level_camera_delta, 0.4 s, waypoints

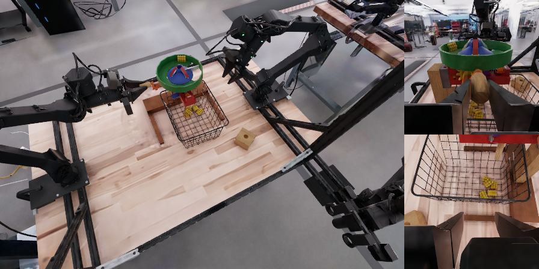R 107 564 590, -52 81 -26, -46 -2 89, 36. L -210 514 496, 90 9 43, 43 3 -90, 19. Camera 774, 1 87 50, 100 -1 0

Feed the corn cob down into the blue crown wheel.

R500500500500500500501 L509518482499501499481
